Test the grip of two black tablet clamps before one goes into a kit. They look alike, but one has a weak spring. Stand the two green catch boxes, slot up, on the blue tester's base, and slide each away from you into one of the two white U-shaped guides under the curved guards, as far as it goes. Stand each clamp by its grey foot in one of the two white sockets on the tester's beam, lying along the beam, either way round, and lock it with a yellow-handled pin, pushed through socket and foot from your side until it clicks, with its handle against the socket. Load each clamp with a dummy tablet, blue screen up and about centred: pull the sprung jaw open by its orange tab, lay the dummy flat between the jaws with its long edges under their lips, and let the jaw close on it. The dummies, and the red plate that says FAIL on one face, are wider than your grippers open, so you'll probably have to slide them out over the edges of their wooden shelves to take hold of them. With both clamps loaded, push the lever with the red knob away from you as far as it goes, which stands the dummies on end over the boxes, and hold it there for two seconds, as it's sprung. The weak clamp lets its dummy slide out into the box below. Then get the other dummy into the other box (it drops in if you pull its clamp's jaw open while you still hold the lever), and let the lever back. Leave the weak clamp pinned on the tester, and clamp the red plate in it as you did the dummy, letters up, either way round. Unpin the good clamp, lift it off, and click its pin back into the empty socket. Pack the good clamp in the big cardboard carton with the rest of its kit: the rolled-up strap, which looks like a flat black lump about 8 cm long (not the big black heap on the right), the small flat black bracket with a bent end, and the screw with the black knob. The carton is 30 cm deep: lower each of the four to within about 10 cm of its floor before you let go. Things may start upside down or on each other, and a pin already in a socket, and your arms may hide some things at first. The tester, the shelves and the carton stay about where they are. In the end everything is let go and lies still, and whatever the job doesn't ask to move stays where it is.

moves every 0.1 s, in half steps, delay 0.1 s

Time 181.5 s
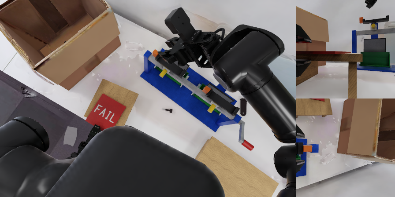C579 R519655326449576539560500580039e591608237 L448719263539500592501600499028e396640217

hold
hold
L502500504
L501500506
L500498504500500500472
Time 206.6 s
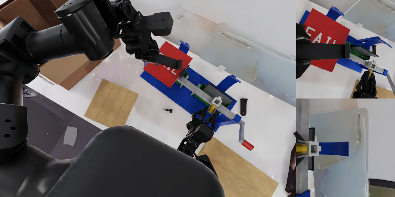C579 R569686279558526577580499440017e566648159 L510652318548586486478496403032e413621299

R504498503 L443486533503488505490
R504498503 L433484540504486507490
R502498504 L457490525503490505490
R502498504 L456490528503490505490
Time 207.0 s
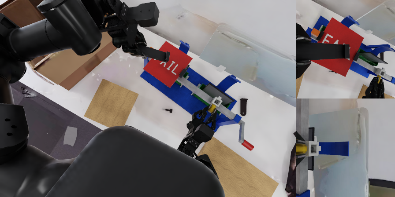C579 R569686279558526577580499440017e566648160 L499650323545589490485496401032e407617298

R503498501 L444488532503488505490
R503498501 L434486542506486506490
L456490528505490504490
L455490526503490505490
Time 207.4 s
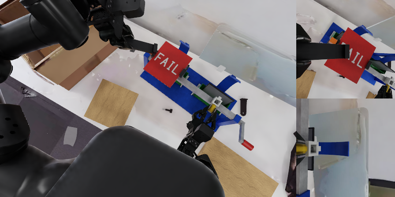C579 R569686279558526577580499440017e566648160 L488648329542591495493498400032e400612296

L443490530503486505490
L433488540506484506490
L454492529505488504490
L454494529504488503490
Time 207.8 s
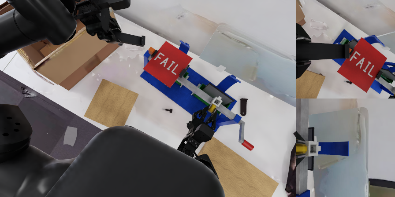C579 R569686279558526577580499440017e566648160 L478647334539592500501499400032e394608293

L443494533505486504490
L430492539507482505490
L453494527506488503490
L453496527506486503490
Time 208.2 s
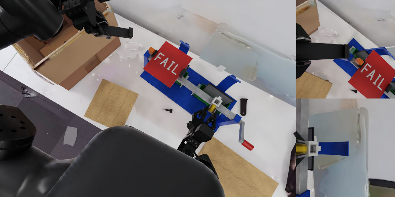C579 R569686279558526577580500440017e566648160 L467646339536593506510502401032e389605289

L441496534506484503490
L429496537506480503490
L452498525505486502490
L452498525506486503490
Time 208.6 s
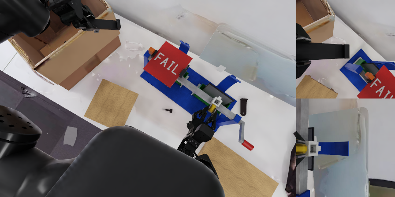C579 R569686279558526577580500440017e566648160 L456646345533594513520506402032e384603285

L440498532509484504490
L429498537509480504490
L452500525505486502490
L452500525505486502490
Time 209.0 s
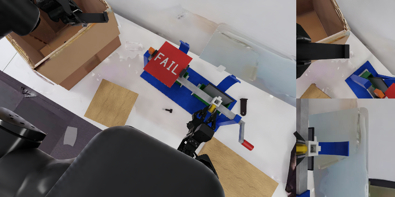C579 R569686279558526577580500440017e566648160 L446646350529594520530511405032e381603281

L440498532508482502490
L431498536508478502490
L453500523505486502490
L451500523505486502490
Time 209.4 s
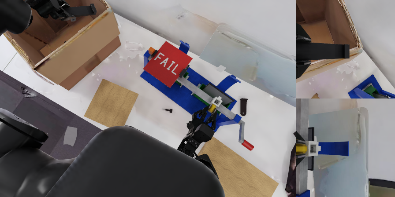C579 R569686279558526577580500440017e566648160 L435646356524593528541516410032e379605278

L440498532508482502490
L429498537509480504490
L452498525506486503490
L451498523505486502490
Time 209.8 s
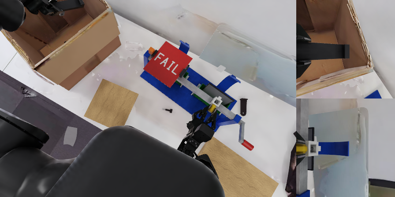C579 R569686279558526577580500440017e566648160 L423646361519592534550521416032e379607275

L437498531508482502490
L428498536508480502490
L451498523505486502490
L452502525506486503490
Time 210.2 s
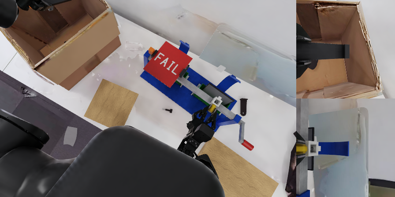C579 R569686279558526577580500440017e566648160 L413646366514591539558525422032e378608274

L440508532508482502490
L431512536508480502490
L458508522505488502490
L481530515
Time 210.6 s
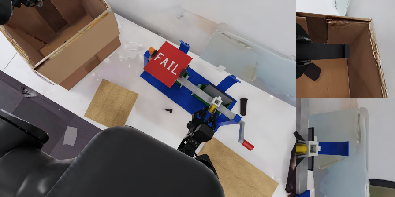C579 R569686279558526577580500440017e566648160 L403649372508589544566529430032e379611273

L491554516500496500490
L490570515
L494540510
L496542509
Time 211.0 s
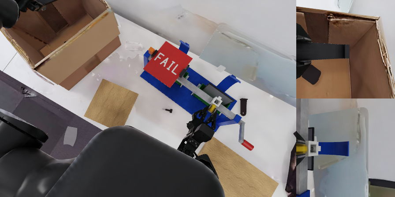C579 R569686279558526577580500440017e566648160 L401659374507590544567529432032e381615273

L499556514500498500490
L498574510496498500490
L498544508e507508505
L498542510
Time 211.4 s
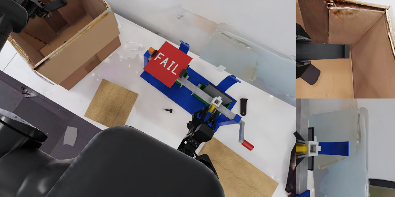C579 R569686279558526577580500440017e566648160 L401671376507590543568527432032e384620274

L497554515500500500490
L498572510
L497544506
L498544508497498499490
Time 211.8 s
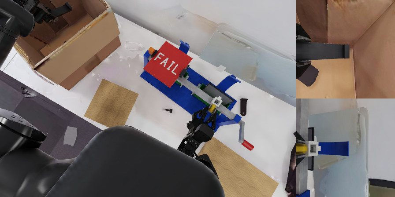C579 R569686279558526577580500440017e566648160 L401682377507591542568526431032e387623275

L497556515
L499572512496498500490
L498544508
L497540511
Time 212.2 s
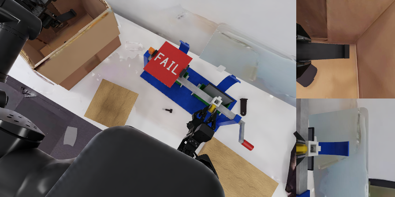C579 R569686279558526577580500440017e566648160 L402694379508592539568524431032e391627277

L497556515
L500574509496500500490
L499546507
L497534511
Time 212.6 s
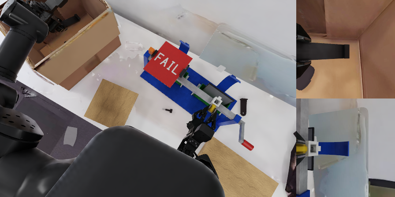C579 R569686279558526577580500440017e566648160 L402705381508592538568523430032e397630279

L498538513
L498544505
L498532505
L497524506498498501490
